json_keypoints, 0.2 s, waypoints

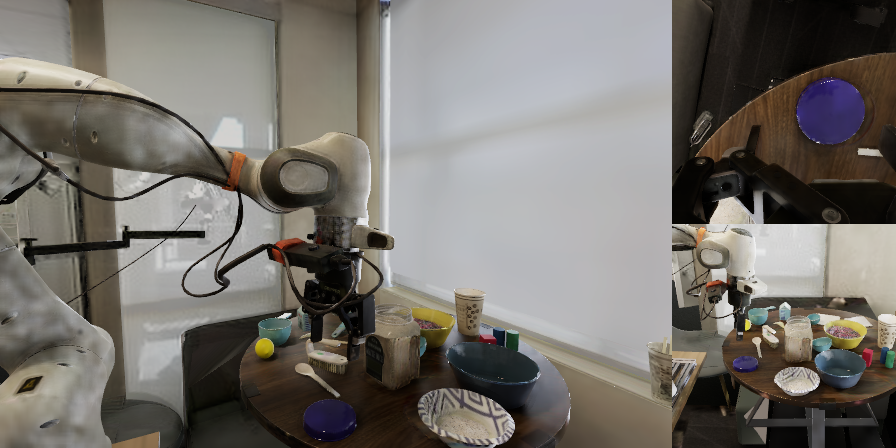R 377 -112 151, -9 -4 -100, -26 97 -1, 88. Camera 154 -576 390, 44 90 -6, 90 -44 0
{"arm": {"points": [387.5, -107.1, 270.4, 391.1, -163.9, 151.7, 363.3, -59.1, 150.2]}}

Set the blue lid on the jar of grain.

{"arm": {"points": [382.1, -105.7, 257.0, 391.5, -160.4, 137.7, 355.3, -58.3, 137.2]}}
